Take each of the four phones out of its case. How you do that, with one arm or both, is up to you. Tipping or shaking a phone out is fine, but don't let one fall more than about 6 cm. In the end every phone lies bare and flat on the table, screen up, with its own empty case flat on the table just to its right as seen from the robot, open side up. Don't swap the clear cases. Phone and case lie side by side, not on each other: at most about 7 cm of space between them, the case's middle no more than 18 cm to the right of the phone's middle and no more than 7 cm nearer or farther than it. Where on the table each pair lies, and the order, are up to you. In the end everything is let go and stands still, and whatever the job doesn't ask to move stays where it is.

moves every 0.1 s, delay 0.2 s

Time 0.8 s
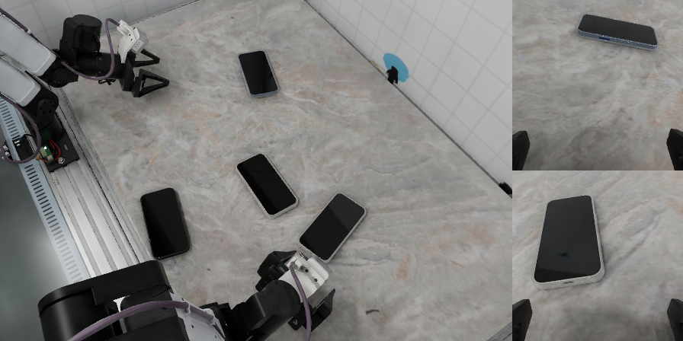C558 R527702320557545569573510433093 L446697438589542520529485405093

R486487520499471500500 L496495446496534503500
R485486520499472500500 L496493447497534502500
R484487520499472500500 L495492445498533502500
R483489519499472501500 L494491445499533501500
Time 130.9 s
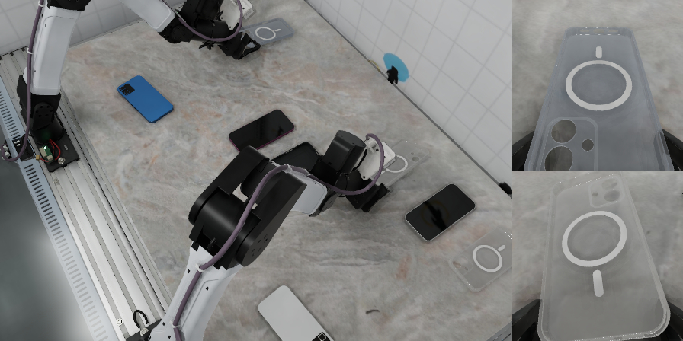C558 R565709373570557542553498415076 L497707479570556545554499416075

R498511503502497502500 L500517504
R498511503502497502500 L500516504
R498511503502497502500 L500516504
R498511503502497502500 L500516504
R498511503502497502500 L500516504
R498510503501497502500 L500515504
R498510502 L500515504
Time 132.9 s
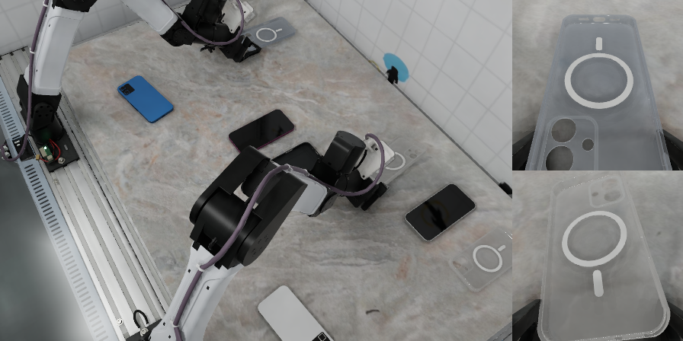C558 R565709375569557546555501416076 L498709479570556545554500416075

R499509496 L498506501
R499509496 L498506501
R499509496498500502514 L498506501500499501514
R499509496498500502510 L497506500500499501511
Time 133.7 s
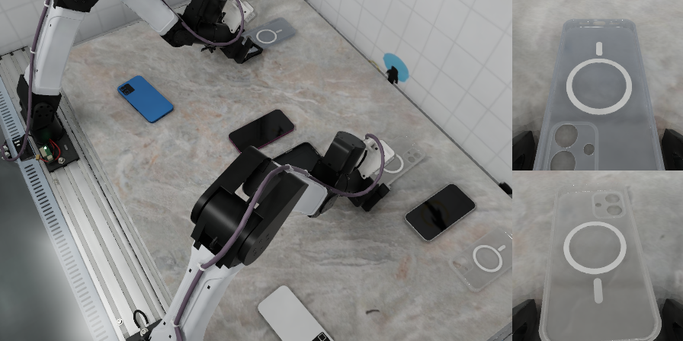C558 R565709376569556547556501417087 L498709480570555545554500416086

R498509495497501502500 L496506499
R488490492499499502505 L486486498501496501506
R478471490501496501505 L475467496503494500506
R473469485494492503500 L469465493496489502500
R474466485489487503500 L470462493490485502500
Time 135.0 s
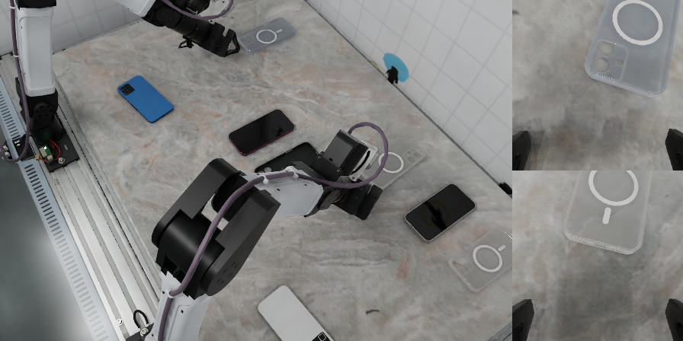C558 R550702361548578541578482441091 L479704470548578539578482439091

R477472463478481497500 L473466480480480495500
R477473461478481497500 L470468480479480495500
R476475459478481498500 L470469480479479495500
R476476457478481498500 L469470479479479496500
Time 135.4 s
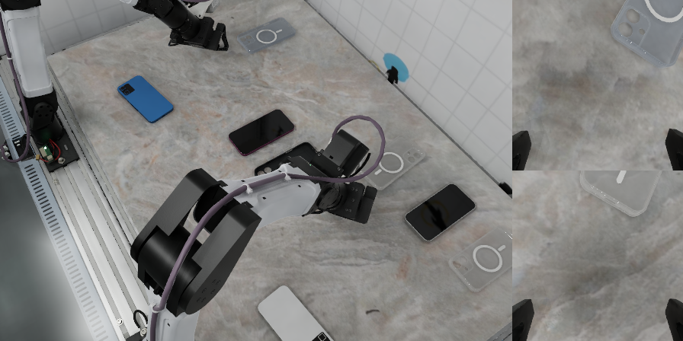C558 R543699352540586532588473461091 L470701465540586530587474459091

R475478455477482498500 L469472476479480496500
R474480454476482497500 L468473475479480496500
R473483452476482498500 L468475475479480496500
R472486451475481498500 L466478474479480497500
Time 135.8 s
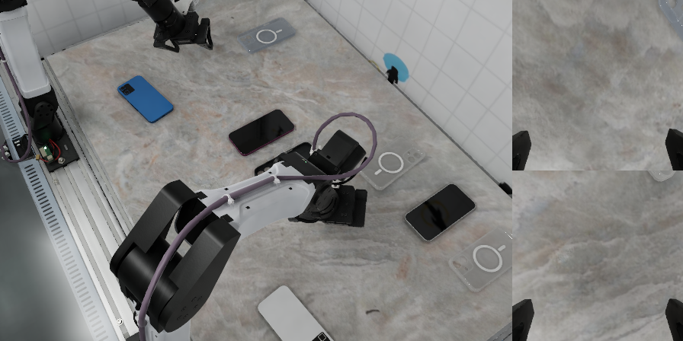C558 R537696342534592521594469483091 L460698459534592519593469482091

R472486451475481499500 L465482471478481498500
R472486452475481499500 L464485469478481499500
R472486452475481499500 L464487468477481500500
R472486453475480499500 L464488468477481500500
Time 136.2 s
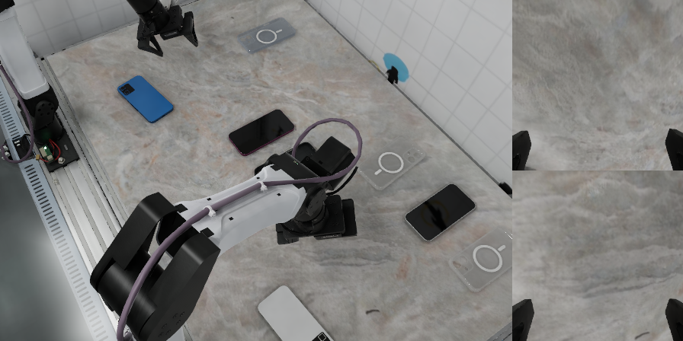C558 R530695331530595507595470505091 L451695455532594507594467506091

R471487455475479499500 L465488468477481500500
R473487456475479499500 L466488467477481500500
R474488457474479499500 L469488468477481500500
R476488457474480499500 L470489468477482500500
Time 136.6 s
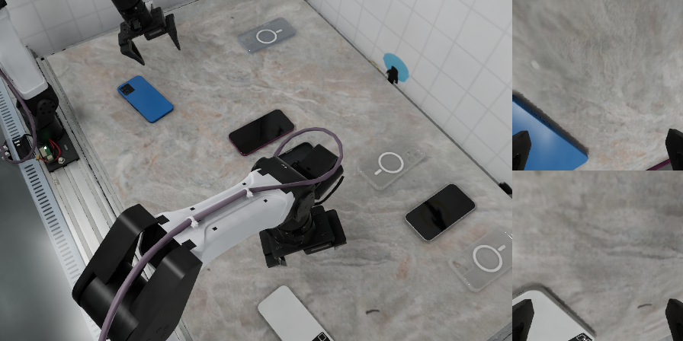C558 R523694321528596493593475528091 L441695449530595492592474530091

R477489460474479499500 L471491470477481501500
R478490461475479500500 L472491471477481501500
R480492466476478500500 L475493474478480501500
R483493469477478499500 L478495477479480500500
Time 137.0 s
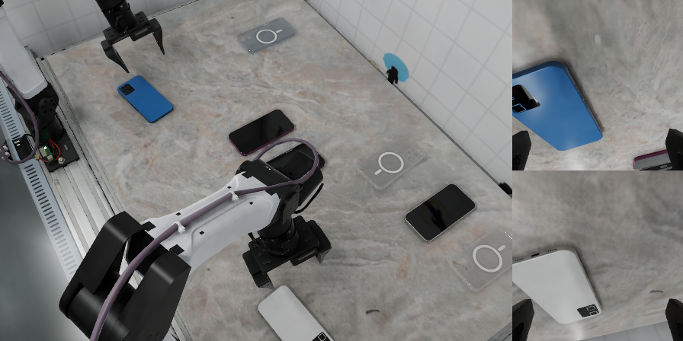C558 R517695313529593478586485549091 L433696444530593478585484550091

R488491475482483498500 L485494480483485500500
R492492480486488498500 L491497482487490500500
R495493483490492498500 L495500482490494500500
R495496484491493498500 L495504483491495501500
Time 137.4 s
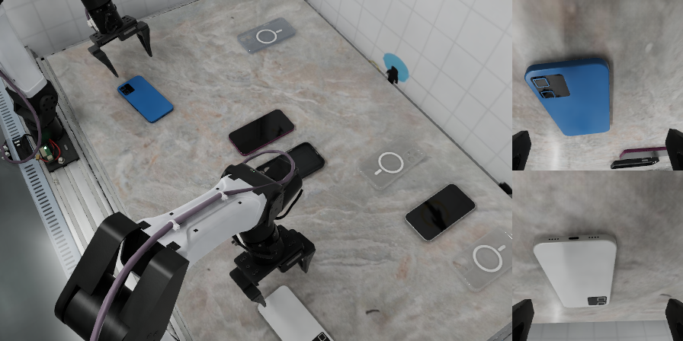C558 R513697308531590469577495563091 L428696443534590471576491564091

R495498485492494498500 L494505485492495501500
R496499487493494498500 L496504489494495500500
R497499490494494498500 L496504491495495500500
R498500491495494498500 L498503493496495499500
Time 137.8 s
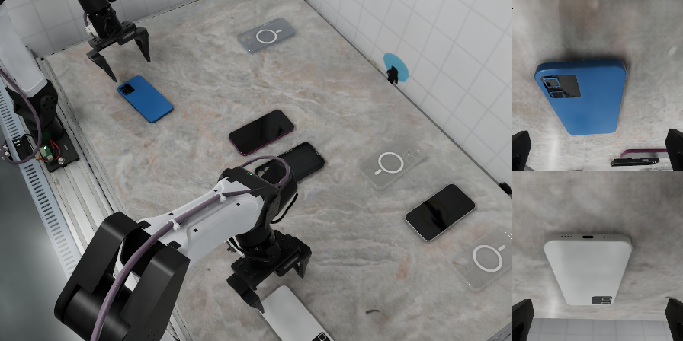C558 R511699306531589466576499565091 L426699440533588467575497566091

R499497493495495497500 L499501494497495499500
R500496493495496497500 L501498494498496498500
R500494493495496497500 L501497494498497498500
R501494493495496497500 L501496494498497498500
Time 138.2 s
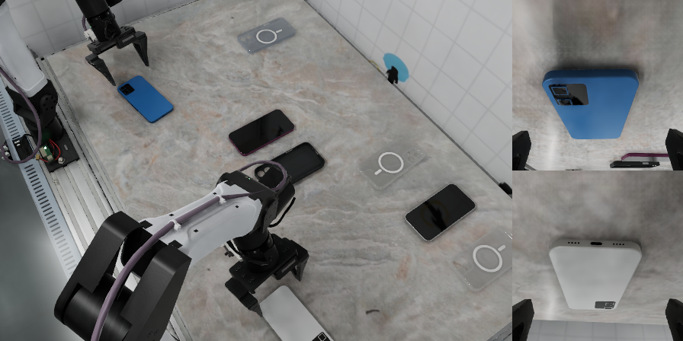C558 R511700306531589466574499567091 L426701440533588465574499567091

R500493492496496497500 L501496494498497499500
R500493492496496497500 L500496494498497499500
R500493492495496497500 L500496494498497499500
R500493492495497497500 L500496494498497499500
R500493492495497497500 L500496494498497499500
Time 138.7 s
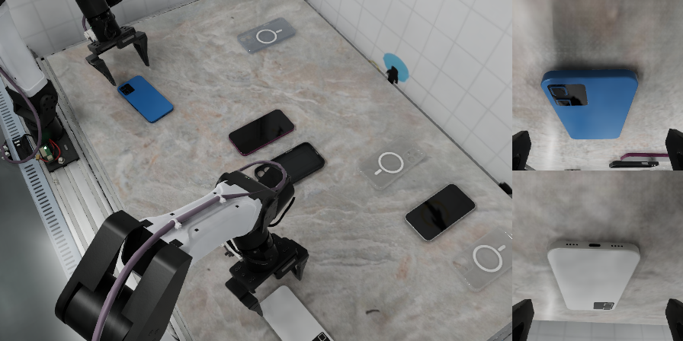C558 R511700306531589466574499567091 L426701440533588465574499567091

R500493492496497497500 L500496494498497499500
R500493492496497497500 L500496495498497499500
R500493492496497497500 L501496496
R500493492496497498500 L501495498
R499493492495497498500 L500495499
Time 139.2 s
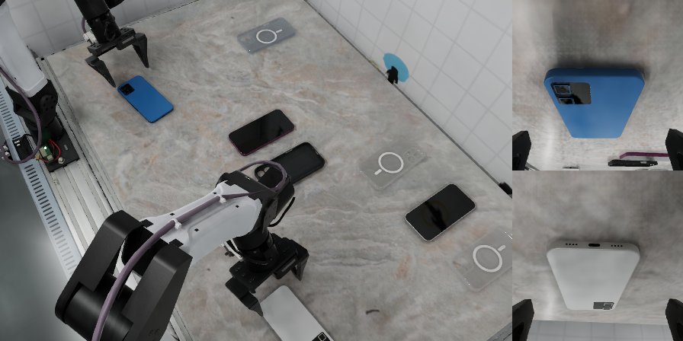C558 R511700306531589466574499567091 L426701439534587464572500569091

R499493493496497498500 L500496499
R499493493496497498500 L500496499
R499493493496497498500 L500496499
R498494493496497498500 L500496499
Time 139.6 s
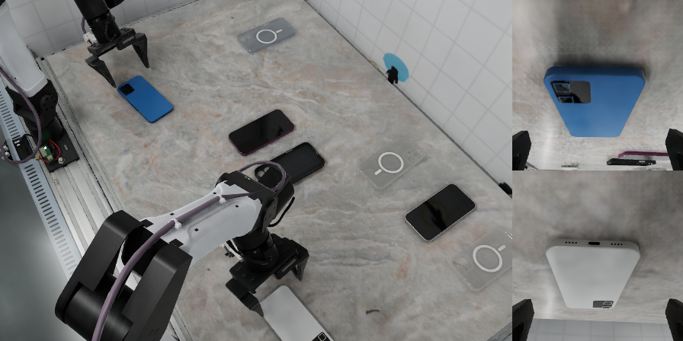C558 R511700306532588466574499567091 L426701439534587464572501569091

R498494493496497499500 L500496499
R498494493497498499500 L500496499
R498494493497498499500 L499496499
R499494493497498499500 L499497499
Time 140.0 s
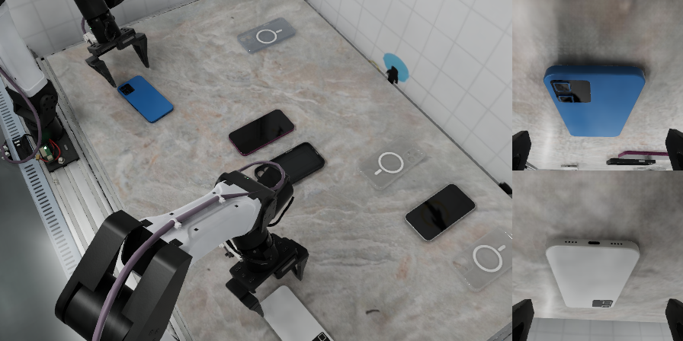C558 R511700306533588466574499568091 L426700439534587464572500569091

R499494493497498499500 L499499499
R498494493497498499500 L499500498
R498494493497498499500 L499500498
R499494493497498499500 L499500498
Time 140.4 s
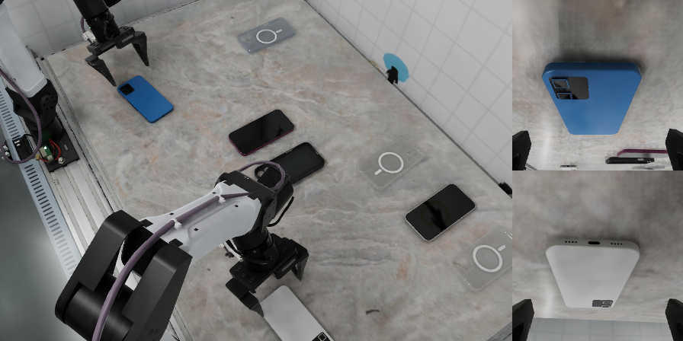C558 R511700306533588466574499568091 L426700439535587465572499570091

R499494493497498499500 L499500498
R499494493497498499500
R499494493497498499500
R499494493497498499500
R498494493497498499500
R498494494498499499500
R498495495
R498496496
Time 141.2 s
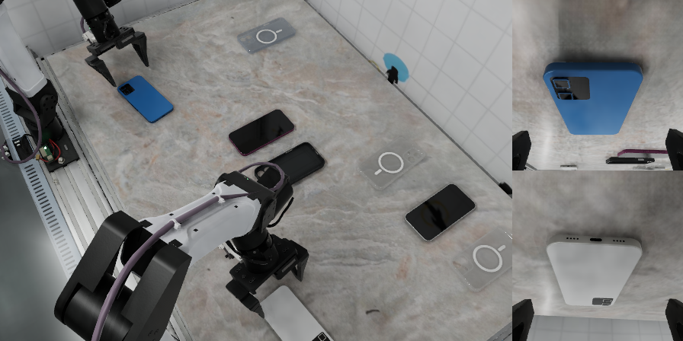C558 R512700305534587465573500569091 L426700439535587465572499570091

R498496496
R498496497
R498496497
R497496497
R498496497
R498496497
R498501496499502500500 L499505501501502500500
R498505495499505500500 L498511503501503499500
R499511495499507500500 L498518504501504499500
R500517495499510500500 L498524506502504499500
R500522497499509500500 L500527507502504499500
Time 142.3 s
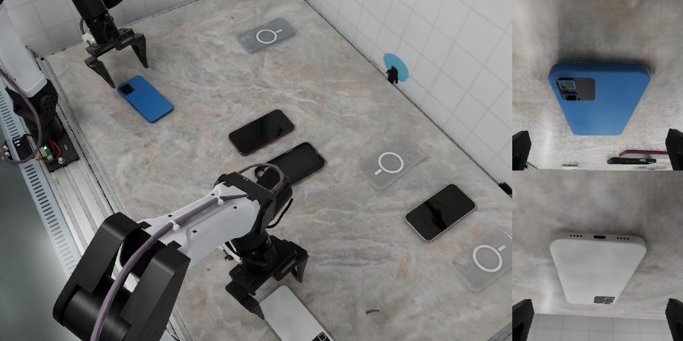C558 R511700304533587464573500568091 L425701437534587464572501570091

R501523499501507499500 L502527508503504499500
R502520501502505498500 L503523510504503498500
R503517502503505498500 L503521511505503498500
R503514503503504498500 L503519510504503498500
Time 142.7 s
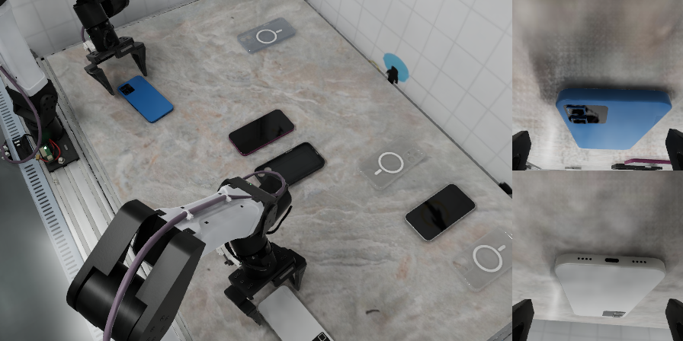C558 R510706303531586460575503566091 L424707436533586462573502569091

R503514502502504498500 L503519510504503499500
R502513502502504498500 L503518509503503499500
R503508503502504498500 L503512509504502499500
R504503504503504498500 L503508510504502499500
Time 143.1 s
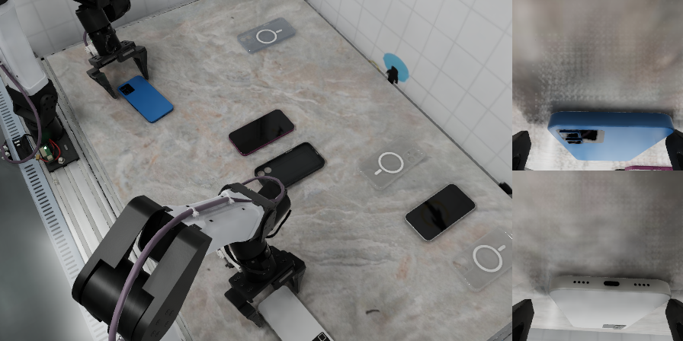C558 R510709303531586460576503565091 L424709437534586462573501568091

R503502503503504499495 L502508510504502499495
R502502503502504499495 L502508509504502499495
R502502503502504499494 L502508509504502499494
R502502503502504499494 L502508509504502499494
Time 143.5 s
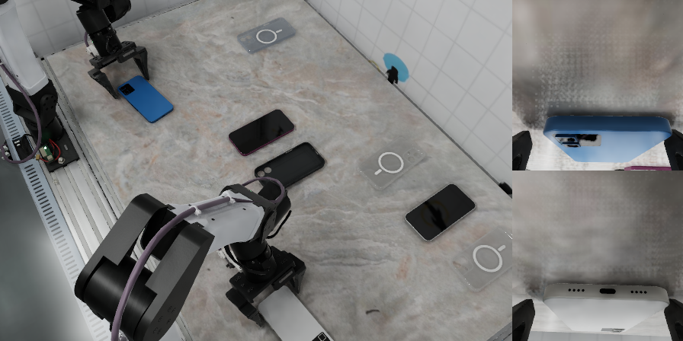C558 R511709303532586461576501565087 L425710437534586462573501568087

R502502503502504499494 L502507508504502499494
R502502503502504499494 L501507508504502500494
R502502503502503499494 L501507508503502500494
R502501503502502500494 L501507508503502500494
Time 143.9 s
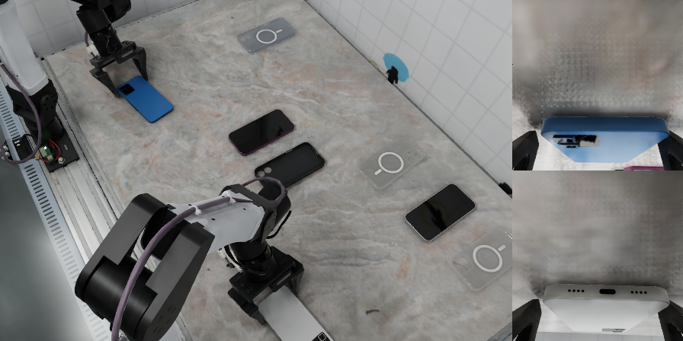C558 R511710303532586461577501564078 L425710437535586463573500568079

R501501502501501500494 L501507508503502500494
R501501502501501501494 L501507508503502500494
R501501502501501501494 L501507508503502500494
R501501502501501501495 L501507508503502500495
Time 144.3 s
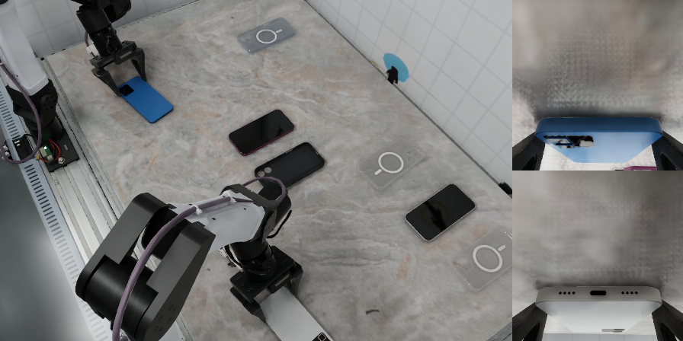C558 R511710304532586461577500563071 L425710437535586463573500568072

R501501502501501501495 L501507508503502500495
R501501502501501501507 L501507508504502500507
R501501502 L501507508504502500500
R500501502 L501507507504502500500
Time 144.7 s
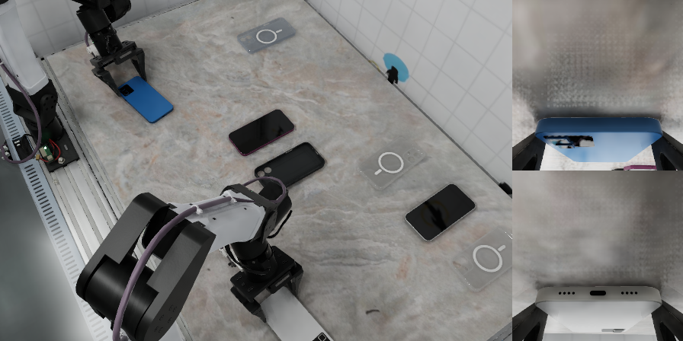C558 R511710304532586461578500563071 L425710437535586462573500568072

R499501502 L501507507504502500500
R499501502 L501507507504502500500
R499501501 L501507507504502500500
R499501501 L501507507504502500500
R499501502 L501507507504502500500
R499501502 L501506506503502500500
R499501501 L501506506503502500500
R499501501 L501506506503502500500
R499501502 L501506506503501500500
R499501501 L501506506503501500500
R499501501 L501506506503501500500
R499501502 L501506506503501500500
R499501501 L501506506503501500500
R499501502 L501506506503501500500
R499501502 L501506506503501500500
R494483496499501504500 L497487501502503503500
R490464491498503508500 L494469497501504506500
R495460502505505506500 L501465507509506504500
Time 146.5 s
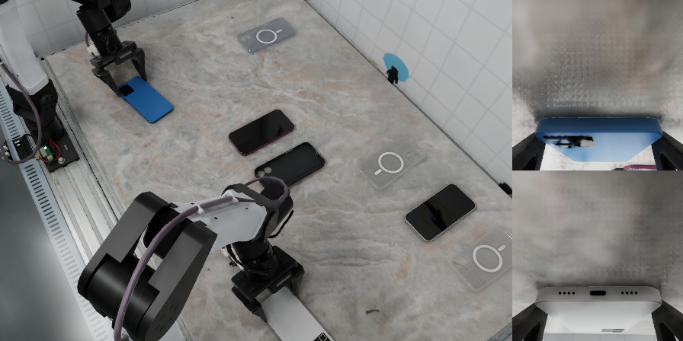C558 R512710304531586461578500562071 L425710437535586462573500568072

R501461511512506501500 L507463513516507501500
R506467520518507497500 L514465516519509498500
R509471525521508496500 L517467520521508497500
R514468531523509495500 L521465526523509496500
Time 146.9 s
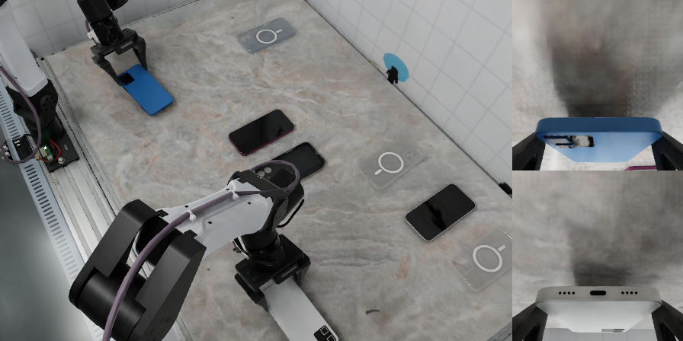C558 R513701308526591468582496557071 L427703443531591473578492562072

R518465537526509493500 L525463530526509495500
R521462543528509492500 L530458535529509493500
R523460546529509492500 L533456538530509492500
R526458550530510491500 L535453541531509492500
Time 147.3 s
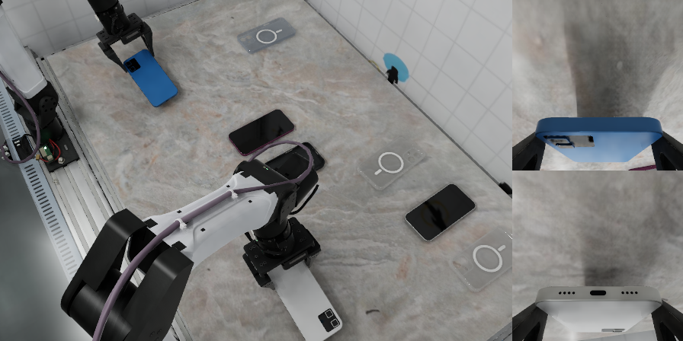C558 R517695316526595484587484547071 L432696449530595488583480552072

R528456553531510491500 L537451542531510492500
R528458552530509491500 L537451542531509491500
R527461551528508491500 L536452541530508491500
R524467544524507493500 L531458535526506492500
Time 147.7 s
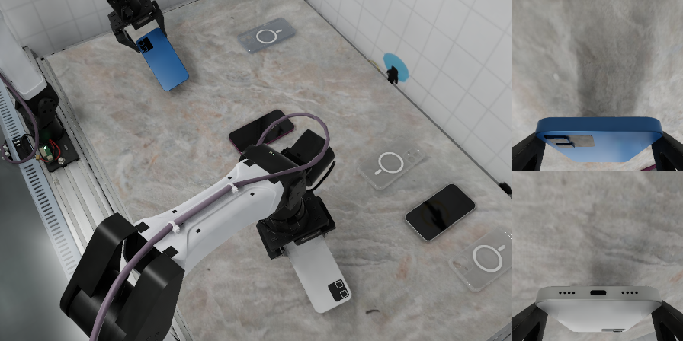C558 R524685329531595504590469532071 L441688459533594507587467537072

R525470545524507493500 L533459536526506492500
R526468547525507492500 L535458538526507492500
R526468545524507492500 L535460536524507492500
R528464548525507491500 L537460538525507491500
